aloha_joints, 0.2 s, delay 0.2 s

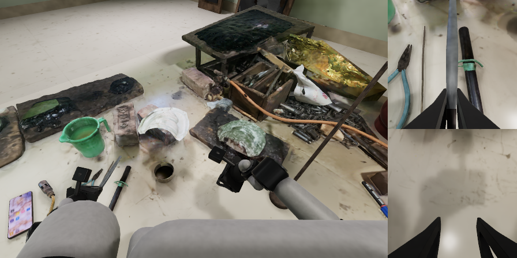R joints 12 34 -33 -134 -25 63 -42, 402 -35 136, 26 42 -87, 85 -52 1, 39. L joints 41 32 33 -113 14 21 -37, 383 410 86, 75 -16 -65, -22 -98 0, 10. Torso joints 23. Base. Camera 62 61 741, 69 1 -72, 1 -100 0
[0.716, 0.563, 0.582, -1.981, 0.247, 0.358, -0.650, 0.11, 0.201, 0.600, -0.584, -2.331, -0.429, 1.105, -0.733, 0.43, 0.023, 0.000, 0.000, 0.000]

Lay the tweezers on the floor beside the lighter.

[0.640, 0.532, 0.529, -1.792, 0.215, 0.258, -0.624, 0.00, 0.241, 0.584, -0.557, -2.344, -0.427, 1.124, -0.700, 0.45, 0.023, 0.000, 0.000, 0.000]
